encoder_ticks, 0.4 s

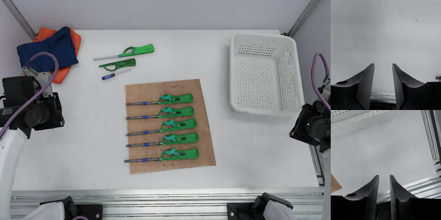R joints -22 65 62 -57 1 0, 226 -399 185, 45 -20 -87, -40 -92 0, 20. L joints 8 73 61 -49 1 1, 278 346 151, 48 5 -88, 12 -99 1, 26. Camera 10 10 870, 39 -2 -92, -1 -100 1
1794,2784,2752,1394,2054,2052,20,2136,2879,2747,1489,2054,2059,26

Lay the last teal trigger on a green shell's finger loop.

done
